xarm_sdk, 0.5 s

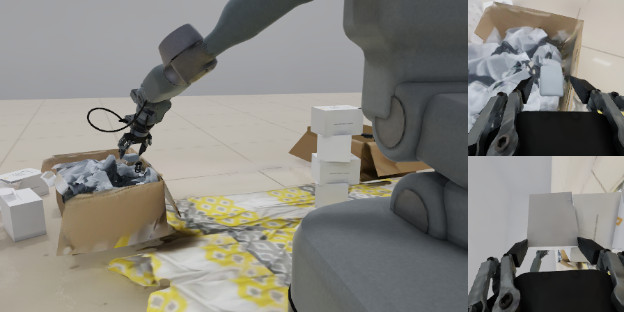R 561 -175 315, 58 81 0, 1 0 -100, 87. L 683 610 200, 55 31 -77, 50 -87 1, 70. Camera -746 537 554, 95 -20 -25, -20 -98 0
right.set_servo_cartesian([560.7, -174.9, 315.1, -89.9, -0.4, -35.6])
right.set_gripper_position(728)
left.set_servo_cartesian([682.8, 610.4, 199.6, 179.4, -39.5, 30.2])
left.set_gripper_position(586)

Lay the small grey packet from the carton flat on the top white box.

right.set_servo_cartesian([559.5, -174.0, 309.9, -89.9, -0.4, -35.6])
right.set_gripper_position(849)
left.set_servo_cartesian([685.6, 614.3, 196.5, 179.5, -39.8, 30.3])
left.set_gripper_position(125)
